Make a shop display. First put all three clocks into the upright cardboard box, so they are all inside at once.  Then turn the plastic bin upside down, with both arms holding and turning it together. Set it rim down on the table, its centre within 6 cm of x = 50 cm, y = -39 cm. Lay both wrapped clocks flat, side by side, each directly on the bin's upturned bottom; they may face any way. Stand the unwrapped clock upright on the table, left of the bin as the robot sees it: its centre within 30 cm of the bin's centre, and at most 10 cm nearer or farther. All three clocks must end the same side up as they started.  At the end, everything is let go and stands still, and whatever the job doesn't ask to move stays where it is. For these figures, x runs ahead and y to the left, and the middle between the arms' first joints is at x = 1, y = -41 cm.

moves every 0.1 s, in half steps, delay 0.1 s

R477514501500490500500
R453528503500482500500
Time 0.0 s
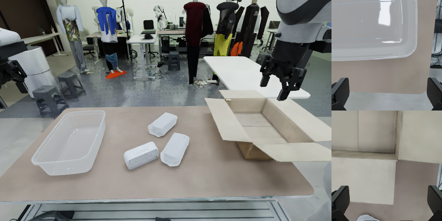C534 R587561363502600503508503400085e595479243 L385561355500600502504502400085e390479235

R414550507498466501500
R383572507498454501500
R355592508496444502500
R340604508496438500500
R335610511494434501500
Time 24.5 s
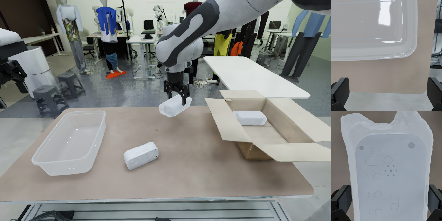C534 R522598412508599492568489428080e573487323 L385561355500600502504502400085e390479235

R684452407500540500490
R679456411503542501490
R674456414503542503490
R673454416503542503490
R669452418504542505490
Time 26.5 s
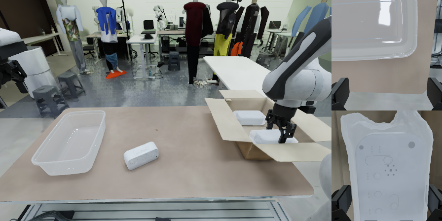C534 R621625374501599487499487401080e599475305 L385561355500600502504502400085e390479235

R498530520
R496510521
R494500522
R494496520
R495496518
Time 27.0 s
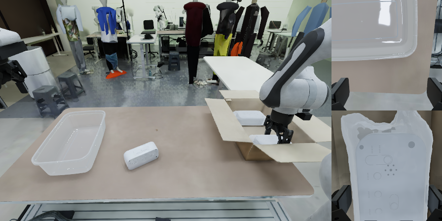C534 R621629374501599487499487401080e599478311 L385561355500600502504502400085e390479235

R495496518
R495496518
R495496518
R495496518
R495496518
R497498512
R499498507
hold
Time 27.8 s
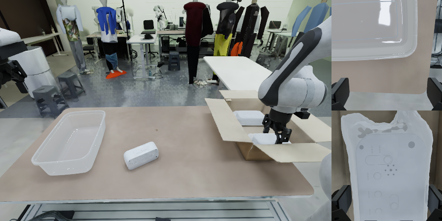C534 R620629377500599488500488401080e599478312 L385561355500600502504502400085e390479235

hold
hold
R500498500500500500514
R502498499500500500505
R502498499500500500505
hold
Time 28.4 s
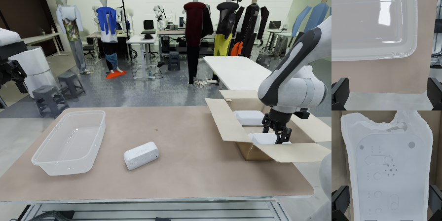C534 R620629377500599489501489401085e599478311 L385561355500600502504502400085e390479235

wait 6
R499492494
R498486490
R496472486
R495458485
R496436486
R497416488
R486398489
R478388490499498498500
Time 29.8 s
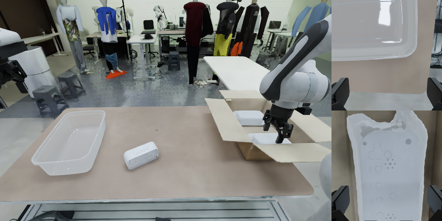C534 R620621378499599489501489401085e598475305 L385561355500600502504502400085e390479235

R431388482499494498500
R385390476501490497500
R337420466501488497476
R311450456503486497476
R303476448503486497480
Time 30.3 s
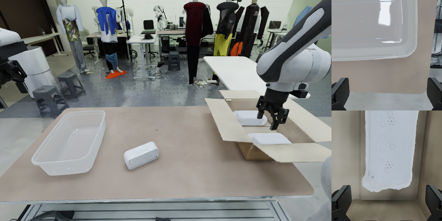C534 R600604378499600491509491401072e595472290 L385561355500600502504502400085e390479235

R306492445502486499489
R310496449502486499500
R315496456504488500500
R316496462506488499500
R315496467506488499500
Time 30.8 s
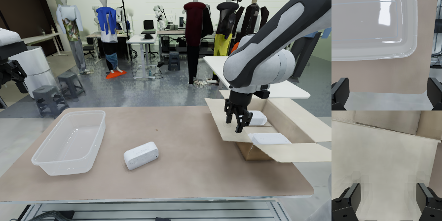C534 R563604371500600492522492403061e589471285 L385561355500600502504502400085e390479235

R314496469506488499500
R312500475507488501500
R310504480505488502500
R307508482504488500500
R306510484503488501500
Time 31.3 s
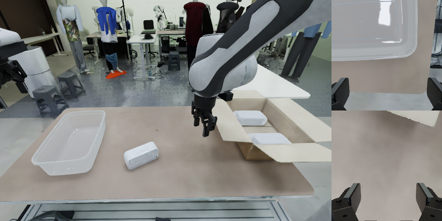C534 R528602364500600496534496406061e583472288 L385561355500600502504502400085e390479235

R305512487503488501500
R306514490504488498500
R306514490504488498500
R311522491504488498500
R317528490503488497500
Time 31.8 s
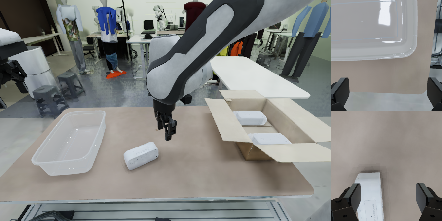C534 R492602360498600499545500410061e573476299 L385561355500600502504502400085e390479235

R369560496502492495500
R418590501501498493500
R464596507501502493500
R486588513502504495500
R494558516503504497500
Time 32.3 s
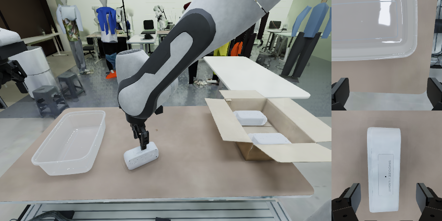C534 R476613357499600498549499413061e563483310 L385561355500600502504502400085e390479235

R495528513506504498500
R491508510506504498500
R492500508507504497500
R494500507507504497500
R498502505507504497500
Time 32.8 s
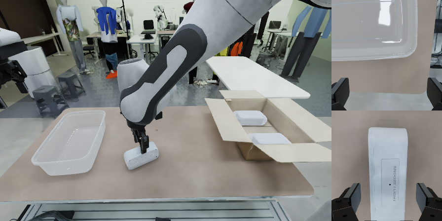C534 R475617359499600497549498413061e560486314 L385561355500600502504502400085e390479235

R500504504506504498500
R502504504506504498500
R502504504506504498500
R502504504506504498500
R502504504506504498500
R502504504506504498500
R502504504506502498500
hold
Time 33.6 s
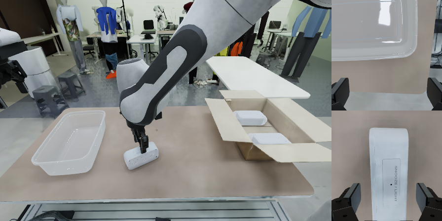C534 R475617359500600499548499412061e560486314 L385561355500600502504502400085e390479235

hold
hold
hold
hold
R501522497
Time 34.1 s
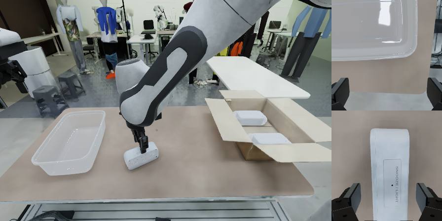C534 R475617359500600500548500412061e559487314 L385561355500600502504502400085e390479235

R500542496
R502556495
R502560495
R501552497
R499542498
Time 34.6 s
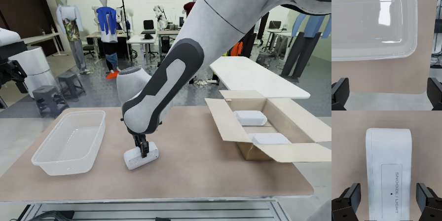C534 R476626359500600500548500412061e557489316 L385561355500600502504502400085e390479235

R498528501
R496518502
R496508502
R496504502
R497500503
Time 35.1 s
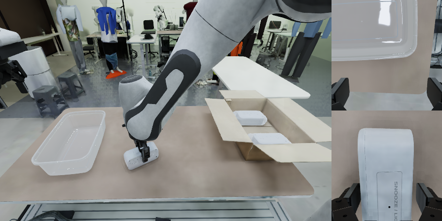C534 R476629358500600500548500412061e555491318 L385561355500600502504502400085e390479235

R497500503
R497500503
R497500503
R496500502
R496500502
R496500502
R496500502
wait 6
R500500500500500500460
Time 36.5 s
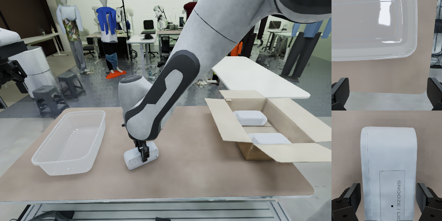C534 R475629359500600500548500412061e555491318 L385561355500600502504502400085e390479235

R502498499500500500460
R502498499500500500460
R502498499500500500460
R502500499499500498460
R502500499499500498460
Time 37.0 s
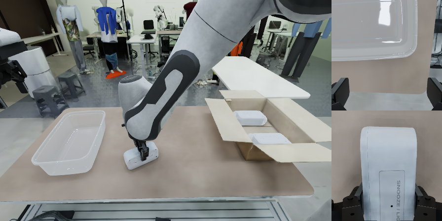C534 R475629359500600500548500412044e555491318 L385561355500600502504502400085e390479235

R502500499499500498460
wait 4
R502472499
R502446499
R509402500
R518364501
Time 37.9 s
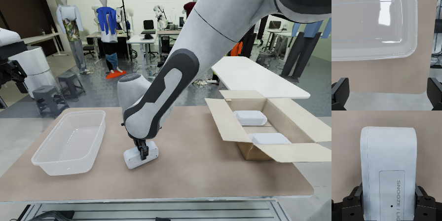C534 R475627360501600500547500412044e557489316 L385561355500600502504502400085e390479235

R550332504499504503490
R581318511499504503490
R628340519499506503490
R665370522499508503490
R691414522498510501490
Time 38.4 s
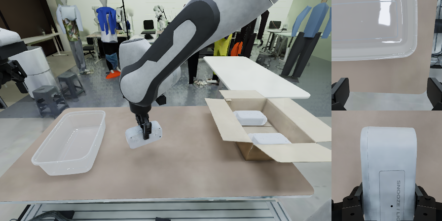C534 R485599366500600500542500409044e568480305 L385561355500600502504502400085e390479235

R704448523500512500490
R707472524500514500490
R701484522499514503490
R697486521500514504490
R691484524501512506490
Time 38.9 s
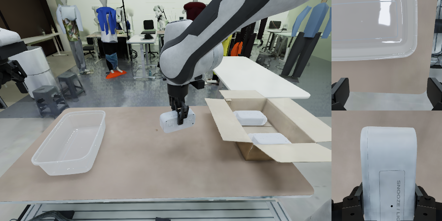C534 R524594376503600499530498405044e582473293 L385561355500600502504502400085e390479235

R688484525502512506490
R686482526503514507490
R682484528503514507490
R679484527505514507490
R678486527504512505490
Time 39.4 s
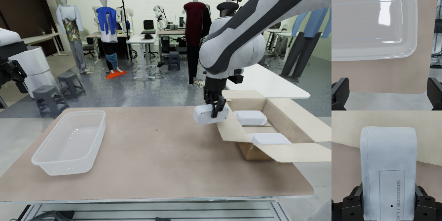C534 R555592384502600498520498402044e588471288 L385561355500600502504502400085e390479235

R677486530504512505490
R677488532503510503490
R678488534503510503490
R674496538505510502490
R669508542503510501490
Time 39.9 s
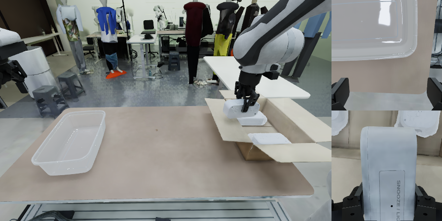C534 R589591391500600499508499400044e593471289 L385561355500600502504502400085e390479235

R654542544503510501490
R644576544503508501490
R612614541
R585642535501502502490
R549646527
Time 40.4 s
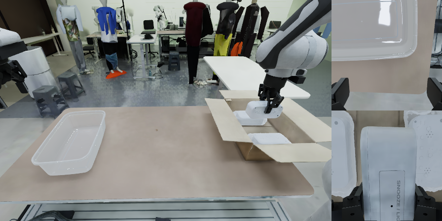C534 R616603397501600499500499400044e596474301 L385561355500600502504502400085e390479235

R526640524
R511614519
R505588517505498502490
R502558514506498504490
R499538513506498504490
